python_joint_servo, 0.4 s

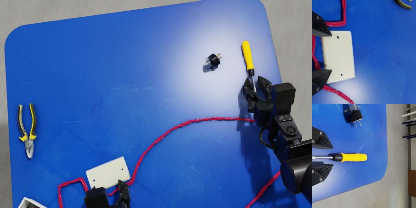R joints -2 -23 27 -52 -33 -14 -5, 438 -314 21, 81 0 -59, 0 -100 0, 29. L joints 23 26 -43 -91 38 -3 43, 201 148 15, 60 6 -79, 12 -99 1, 65. Camera 174 17 1028, 23 -3 -97, -15 -99 0
right.servo_j([-0.035, -0.399, 0.476, -0.916, -0.579, -0.236, -0.088])
right.gripper.move(0.029)
left.servo_j([0.401, 0.456, -0.757, -1.582, 0.672, -0.054, 0.744])
left.gripper.move(0.065)

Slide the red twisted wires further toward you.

right.servo_j([-0.008, -0.427, 0.475, -0.995, -0.590, -0.198, -0.112])
right.gripper.move(0.030)
left.servo_j([0.413, 0.458, -0.763, -1.576, 0.669, -0.055, 0.749])
left.gripper.move(0.064)
